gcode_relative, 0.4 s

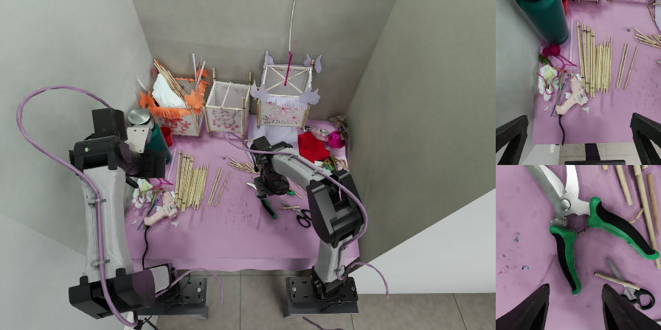R 301 -82 78, 1 -2 -100, 32 -95 2, 45. L 272 274 307, 45 0 -89, -2 -100 -1, 90. Camera -117 10 932, 53 -2 -85, -1 -100 1

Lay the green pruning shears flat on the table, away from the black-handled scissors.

T1 G91 G1 X3.6 Y7.4 Z-9.1 A-0.2 B0.7 C0.7 S45.3
